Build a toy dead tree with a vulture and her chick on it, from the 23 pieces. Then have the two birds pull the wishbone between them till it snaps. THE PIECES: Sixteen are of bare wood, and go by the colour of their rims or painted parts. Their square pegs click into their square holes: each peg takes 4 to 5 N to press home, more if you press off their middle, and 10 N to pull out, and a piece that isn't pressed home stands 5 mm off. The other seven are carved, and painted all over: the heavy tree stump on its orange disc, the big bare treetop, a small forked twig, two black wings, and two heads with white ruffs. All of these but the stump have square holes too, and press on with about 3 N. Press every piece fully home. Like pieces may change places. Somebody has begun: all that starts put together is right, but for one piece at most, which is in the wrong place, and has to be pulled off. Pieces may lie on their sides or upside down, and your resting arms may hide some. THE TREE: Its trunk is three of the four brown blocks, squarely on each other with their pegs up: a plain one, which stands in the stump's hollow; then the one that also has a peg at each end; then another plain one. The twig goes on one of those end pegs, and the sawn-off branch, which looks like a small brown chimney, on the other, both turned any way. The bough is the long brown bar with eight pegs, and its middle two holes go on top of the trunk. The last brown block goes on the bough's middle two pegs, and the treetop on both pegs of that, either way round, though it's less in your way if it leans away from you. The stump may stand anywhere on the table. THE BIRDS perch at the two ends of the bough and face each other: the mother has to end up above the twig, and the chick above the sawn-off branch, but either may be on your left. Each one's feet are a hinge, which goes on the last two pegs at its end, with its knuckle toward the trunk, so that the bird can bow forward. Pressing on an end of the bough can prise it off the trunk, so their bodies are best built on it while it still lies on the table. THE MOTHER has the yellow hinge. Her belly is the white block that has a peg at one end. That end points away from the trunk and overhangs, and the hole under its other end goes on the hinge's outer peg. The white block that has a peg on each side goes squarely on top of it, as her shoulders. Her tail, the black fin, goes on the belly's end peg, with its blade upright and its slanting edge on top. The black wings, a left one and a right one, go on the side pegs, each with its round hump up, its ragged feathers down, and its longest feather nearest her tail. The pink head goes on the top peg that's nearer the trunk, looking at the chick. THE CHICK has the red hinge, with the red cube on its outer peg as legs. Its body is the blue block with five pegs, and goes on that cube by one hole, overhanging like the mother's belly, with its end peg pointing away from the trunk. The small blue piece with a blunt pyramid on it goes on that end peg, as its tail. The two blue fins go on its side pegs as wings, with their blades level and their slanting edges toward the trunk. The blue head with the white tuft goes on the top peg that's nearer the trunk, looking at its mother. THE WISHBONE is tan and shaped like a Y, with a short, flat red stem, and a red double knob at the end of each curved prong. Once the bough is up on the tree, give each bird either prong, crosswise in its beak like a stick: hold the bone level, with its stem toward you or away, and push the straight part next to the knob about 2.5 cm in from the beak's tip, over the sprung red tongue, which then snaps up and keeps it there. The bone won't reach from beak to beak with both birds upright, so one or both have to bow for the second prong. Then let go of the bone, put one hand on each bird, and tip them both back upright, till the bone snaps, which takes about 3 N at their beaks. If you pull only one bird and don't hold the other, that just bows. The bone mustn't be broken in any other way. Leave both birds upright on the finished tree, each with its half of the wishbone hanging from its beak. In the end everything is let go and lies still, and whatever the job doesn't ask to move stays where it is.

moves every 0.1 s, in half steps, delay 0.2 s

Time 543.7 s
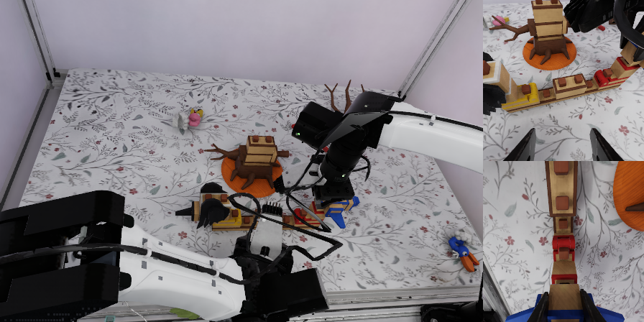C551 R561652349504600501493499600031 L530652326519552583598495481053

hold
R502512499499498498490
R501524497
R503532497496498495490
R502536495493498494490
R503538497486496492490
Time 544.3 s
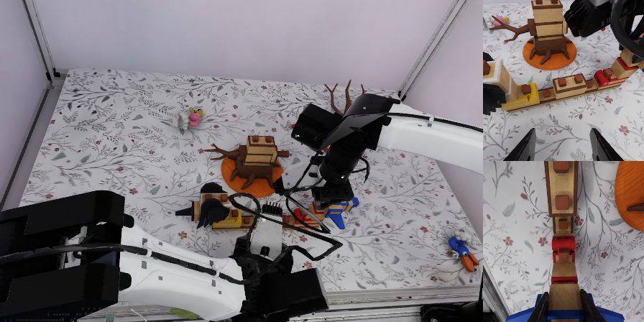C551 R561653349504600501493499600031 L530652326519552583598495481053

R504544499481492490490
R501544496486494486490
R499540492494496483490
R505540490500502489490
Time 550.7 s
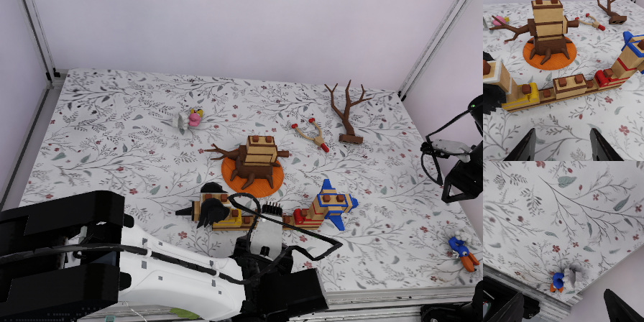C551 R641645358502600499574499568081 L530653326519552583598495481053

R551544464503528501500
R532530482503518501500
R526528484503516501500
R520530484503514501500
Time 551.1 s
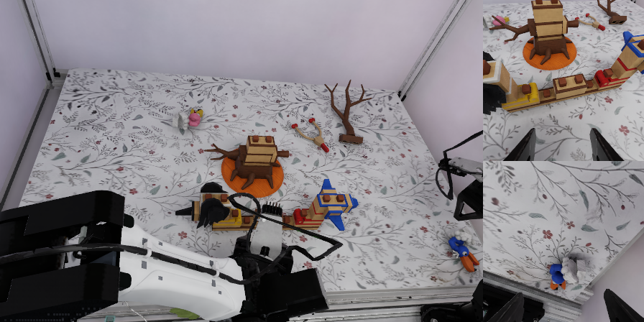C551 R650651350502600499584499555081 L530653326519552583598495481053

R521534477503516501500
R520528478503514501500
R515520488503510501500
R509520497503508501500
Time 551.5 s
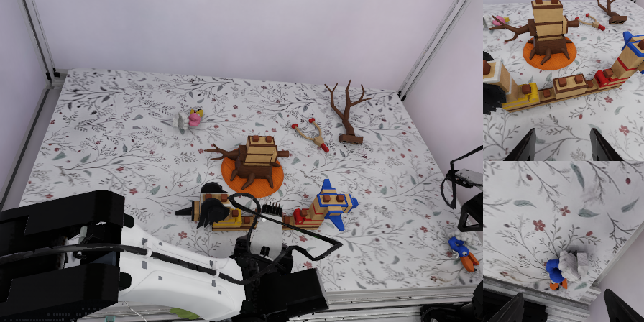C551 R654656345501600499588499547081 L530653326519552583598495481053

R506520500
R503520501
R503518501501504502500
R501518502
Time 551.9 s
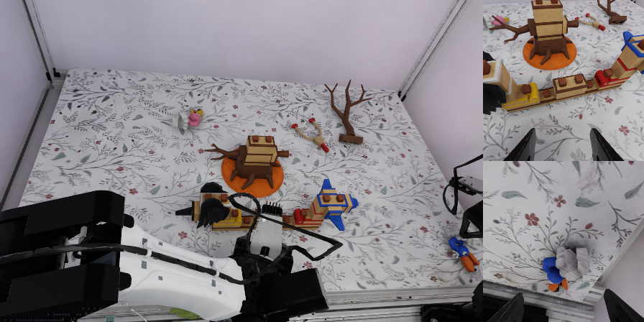C551 R656659343502600500590499544081 L530653326519552583598495481053

R502518499
R501514502
R499508504
R498504507
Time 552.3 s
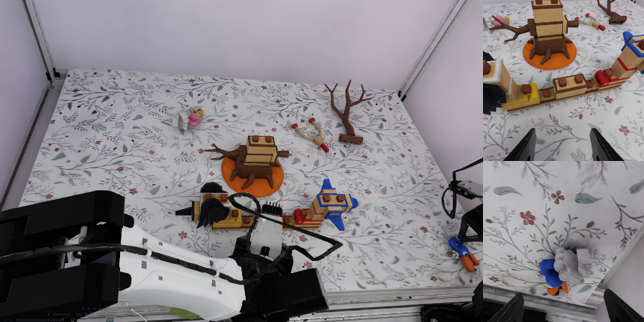C551 R657662342502600500591499542081 L530653326519552583598495481053

R496502506
R495502504
R494502502
R496502501
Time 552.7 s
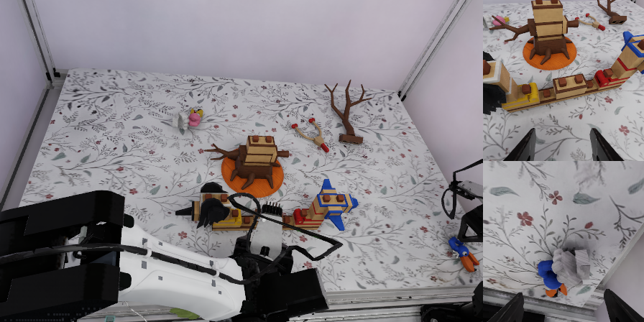C551 R657662342502600501591498542081 L530653326519552583598495481053

R496502501
R496502501
R496502501
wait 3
R497508503
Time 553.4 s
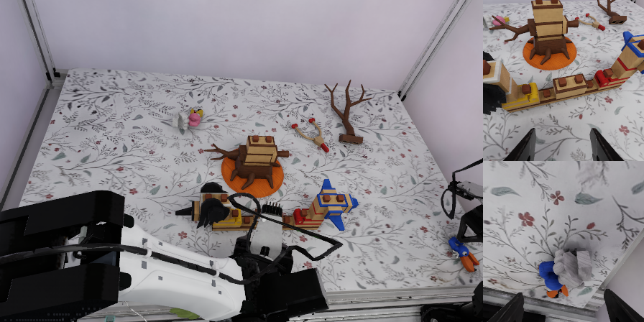C551 R657663342501600500591499542081 L530653326519552583598495481053

R498516505
R498522505
R498528501
R499528498
R501528497502504499500
R502528499
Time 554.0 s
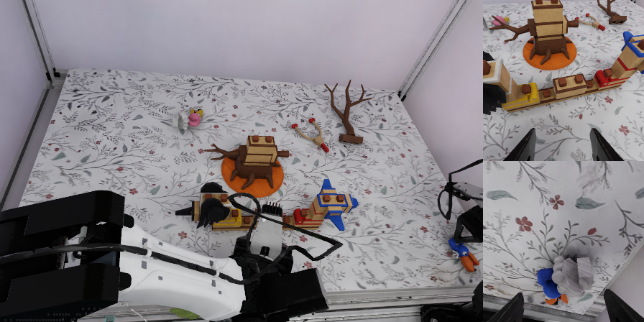C551 R657665343501600500590499543081 L530653326519552583598495481053

R502528499
R503520501
R503520501
R502518499
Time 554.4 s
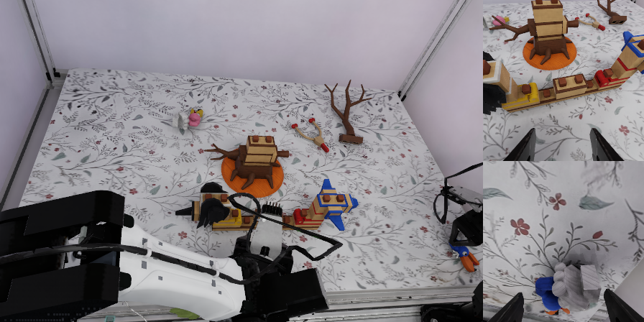C551 R657669343501600500590499543081 L530653326519552583598495481053

R501520497
R501522496
R501522497
R501520497
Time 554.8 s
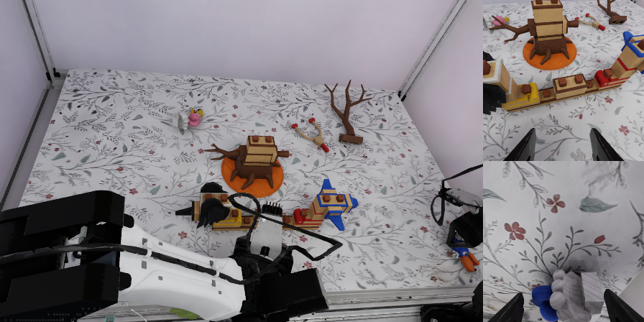C551 R657671343501600501590499543081 L530653326519552583598495481053

R501514497
R502508499
R501504497
R501504496
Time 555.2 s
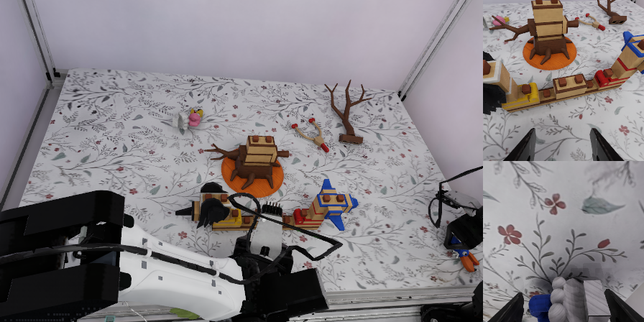C551 R657674343501600501591499543081 L530653326519552583598495481053

R501504496
R500504494
R500504494
R501502496
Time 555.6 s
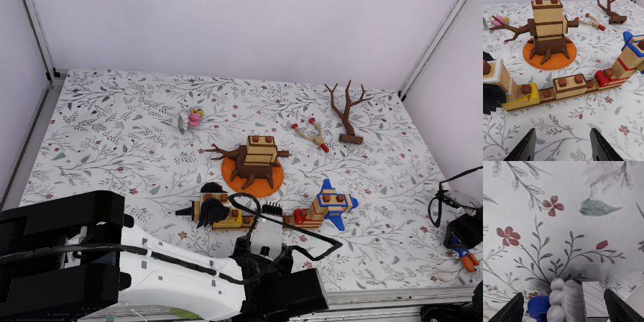C551 R657674343501600501591498542081 L530653326519552583598495481053

hold
hold
hold
R502500499500500500460
R502500499500500500460
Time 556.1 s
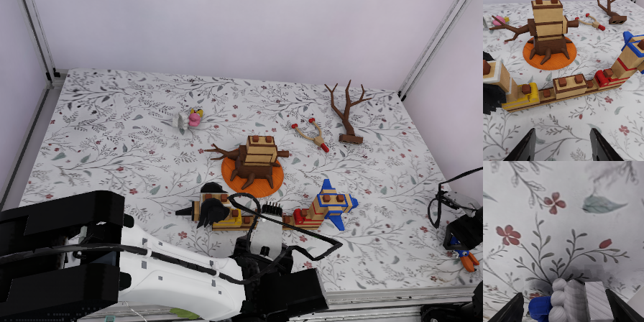C551 R657674343501600501591499542081 L530653326519552583598495481053

R502500499500500500467
R502500499500500500468
R500500500500500500468
R501500502500498500468
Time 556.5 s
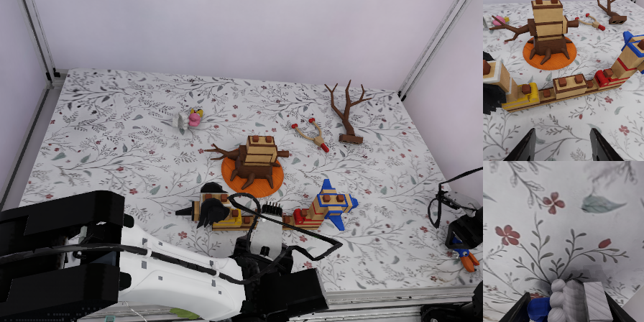C551 R657674343501600501591499541067 L530653326519552583598495481053

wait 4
R501484502 L507496506496498499513
R499470504 L514494510489498500513
R501440508 L531486516480498499508
R502412512504496499490 L546478521473498495500
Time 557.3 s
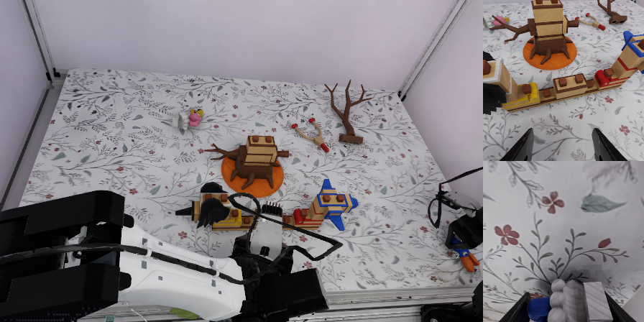C551 R657674343501600500591499541067 L530653326519553583598495481062

R500420513506496498490 L538490518475498496500
R493424515511484494490 L537496514466498500500
R483434517511472490490 L537498514458498501500
R478436532516460486490 L544482520448496498500
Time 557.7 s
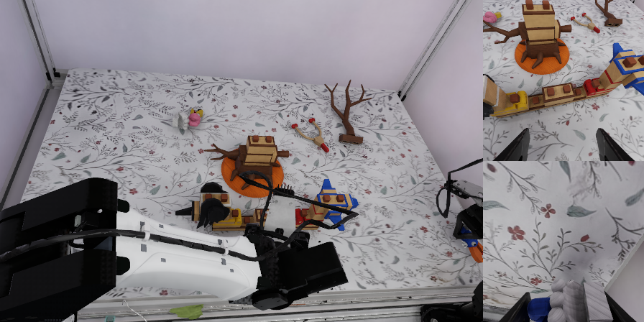C551 R658665346502600504591497541067 L535647330520559578598489483066

R479436546525454480490 L542472521445494495500
R482444549526454478490 L526476512441494496500
R484450550527456475490 L516482503440496499500
R483450557531456474490 L504486494437496497500
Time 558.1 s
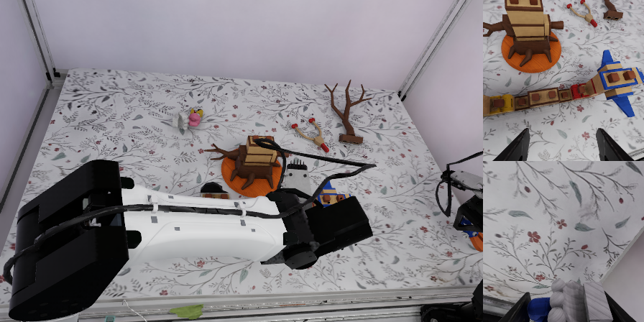C551 R653659349504599511582490556067 L543640335522572566598481488066

R482446566537456474490 L499484492437494496500
R477442572540456475490 L493484488436494494500
R473440572542456474490 L493484486438492493500
R470442570542456474490 L491488480437492491500
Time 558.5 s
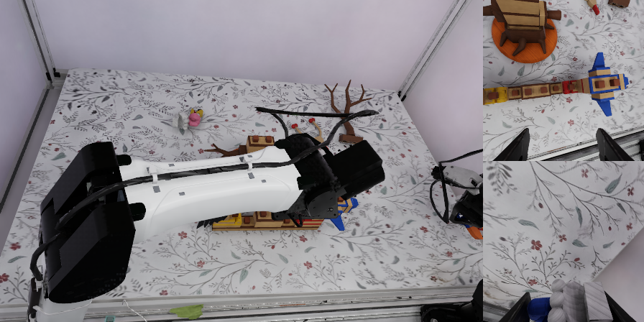C551 R649655354508597522567478571067 L545633338524585547597474497066

R466440570542458474490 L490488478439492490500
R463440567542460476490 L489488476438490489500
R458440565542460476490 L489486476438490487500
R453440564544460475490 L491486476439488484500
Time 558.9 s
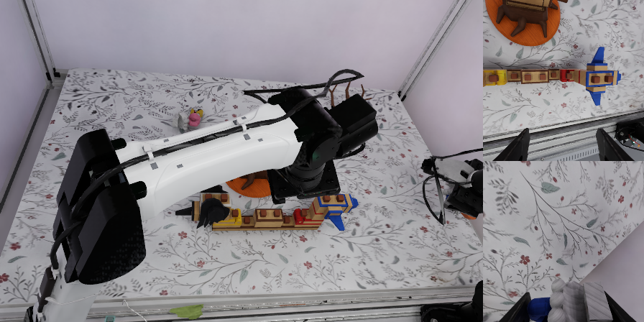C551 R643649361509592539547462579067 L543627339528592526594469509066

R449440564547462476490 L493486475438488482500
R441442560547462476490 L496484476439488480500
R437442559547464478490 L501482478439488478500
R430438558548464480490 L502482482440488477500
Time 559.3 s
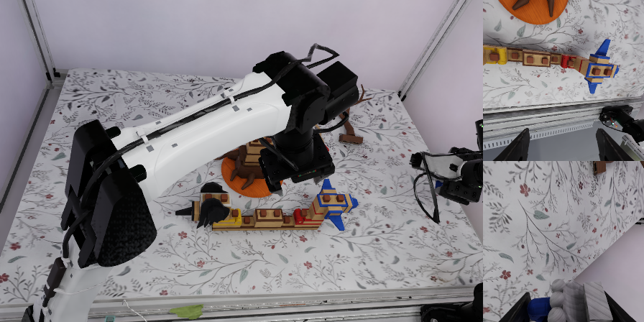C551 R635644368507583555526446580067 L540623339535594506591465524066

R424436555551466483490 L503480484442488476500
R446444545542478487490 L506486483455492480500
R443444542541480489490 L509484484455492480500
R438442540543480491490 L510478488456490478500
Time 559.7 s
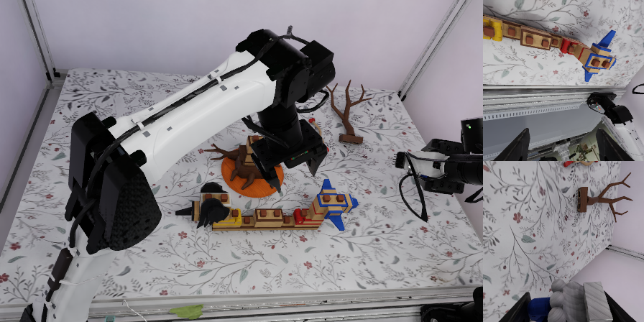C551 R623640373499573568505432573067 L539620339544589488585463538066

R440448535540482492490 L512480491461492480500
R430452530540480494490 L506478498458490479500
R426448529541482496490 L508474497458490479500
R429448528541484496490 L509476497458490479500
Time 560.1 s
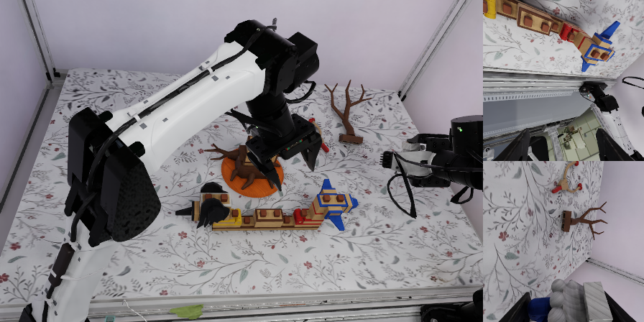C551 R613636376493564576493423564067 L538618339551583478580464548066

R420446521542484499490 L508474497458490479500
R419446517543484501490 L508472497458490477500
R419444512544486503490 L508468497459490477500
R415444506543486506490 L506468498459490477500
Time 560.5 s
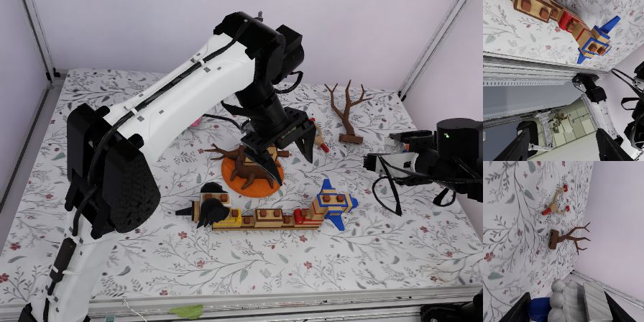C551 R602634378485555582483417553067 L537615341558575470574465557066

R413444500543486508490 L506470498460490478500
R411444494544486509490 L508470497458492479500
R412446487543488512490 L510482486461494487500
R414446480542488515490 L513494476465498492500
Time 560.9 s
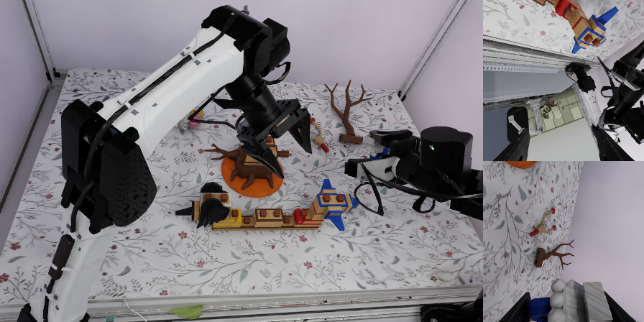C551 R588632376475544586476411539067 L536611342566566465568467565066

R417442477540490517490 L515500467469498496500
R423442469539490520490 L513502472473500497500
R427444463537492520490 L511496477479500495500
R428448456534492524490 L512484481486502490500
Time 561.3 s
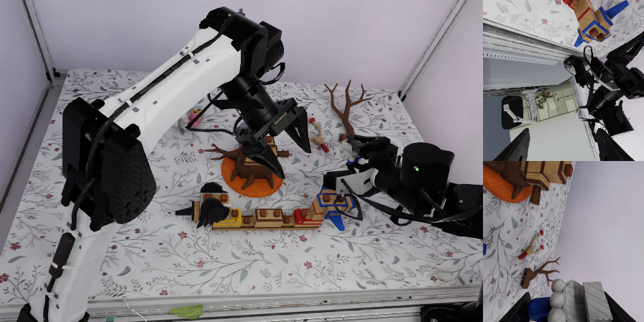C551 R573631371464533587473407524067 L536612341568562460566474570066

R435450449532492524490 L511484483486502492500
R439450444531492527490 L511484483488502491500
R445450442529494528490 L512484485488502491500
R451450435528494530490 L510486488491502493500
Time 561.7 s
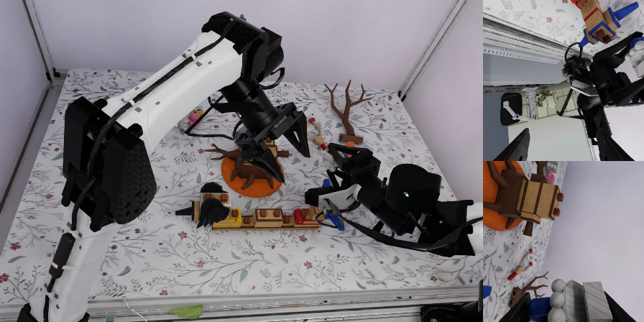C551 R561631363454522586474404511067 L536612340567561458566476571066

R456450431524494532490 L507490491492500495500
R464452430522494532490 L504494494494500496500
R471452427521494533490
R477454425519496534490
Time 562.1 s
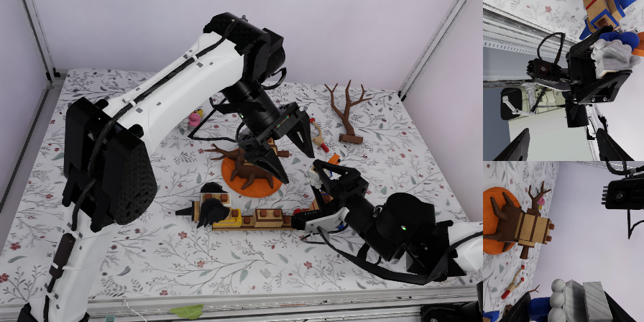C551 R551631352445512583479402500067 L538611339569557455566477572066

R487458435514498533490
R494458443512498532490 L499504503
R501458451509500531490 L499504503
R507460466508502527490 L499504503
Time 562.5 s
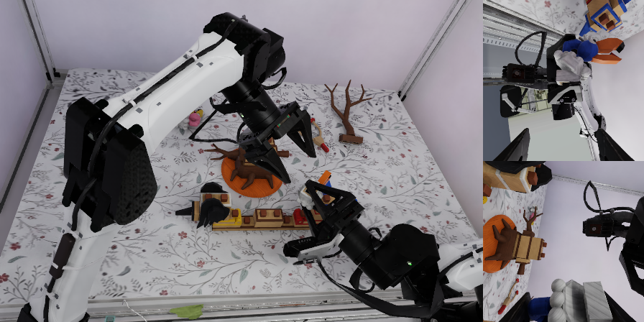C551 R545631340438503579486401492067 L538610338570555455565477572066

R508464480504504524490 L508510497
R511466494503506520490 L512516493
R513470500502506516490 L517516489
R511474500501506515490 L516502492506500498500
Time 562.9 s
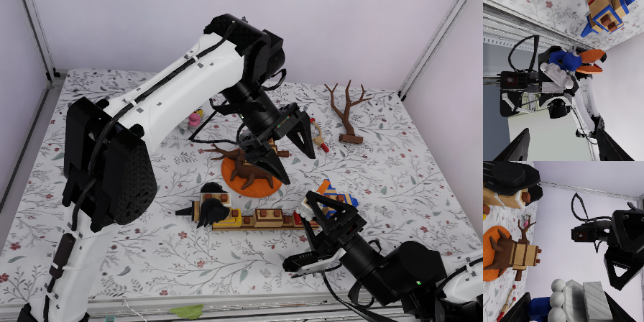C551 R544629334436497577492401489067 L538612338569556454565479573066

R510476498500504513490 L515490494509500497500
R510476498500504513490 L511486496511498494500
R508480497500504511490 L511490494509498497500
R506482498501502508490 L512496493508498497500
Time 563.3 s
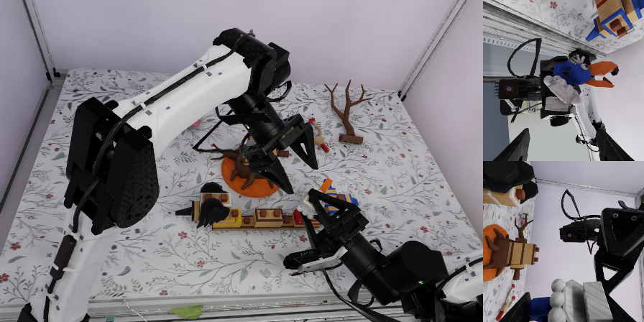C551 R544628335438495578494401489067 L541615336568556452566481573066

R504486499500500506490 L516496496509500497500
R502490499 L512496498508500497500
R502494499 L507492502508500497500
R500494500 L503490503508498497500
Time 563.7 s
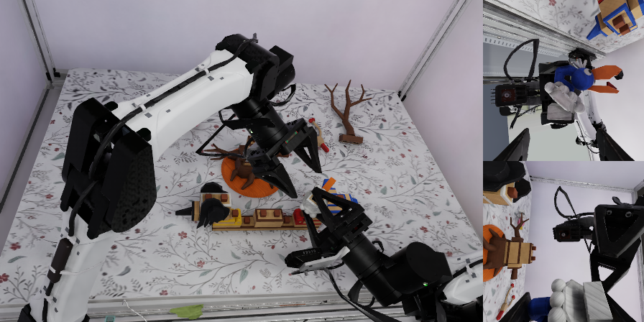C551 R545626334439493579498401489067 L542616335568555452566481573066

R500496500 L501490504508498497500
L499490504508498497500
L499488503508500497500
L499488503508500497500
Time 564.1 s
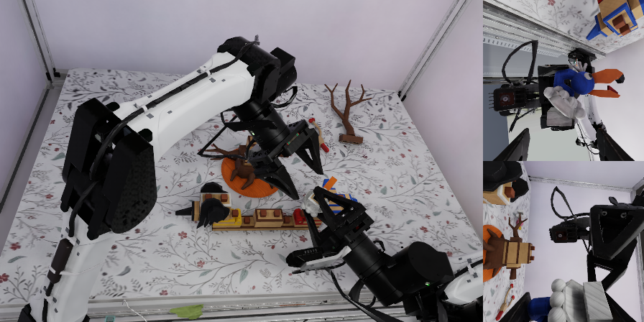C551 R545625334439492579499401489067 L543616335569555453566481573066

L498492501506500500500
L499496503
hold
hold
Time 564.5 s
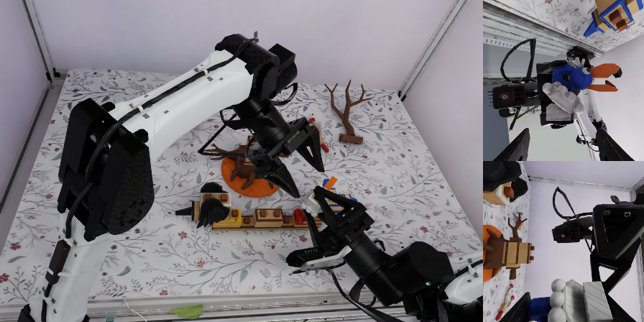C551 R545625334439492579499401489067 L543615335570555454565478573066

hold
hold
L511506496
L521514492497500499500
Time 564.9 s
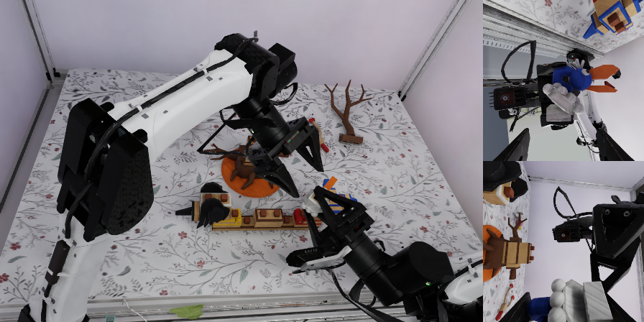C551 R545625334439492579499401489067 L543615335569556455565478572066

L527522488
L529528485
L519524489
L516516492
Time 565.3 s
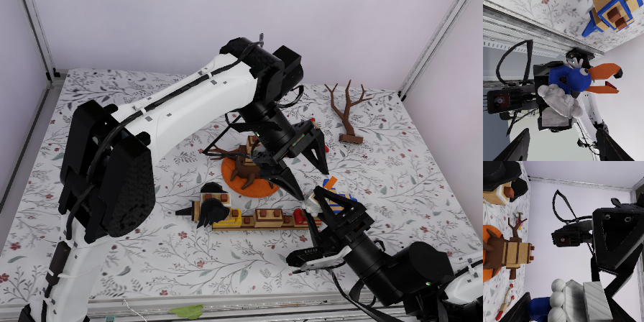C551 R545625334439492579499401489067 L545616333569556454566477572066

L514510493
L514512493
L514514491
L512518491
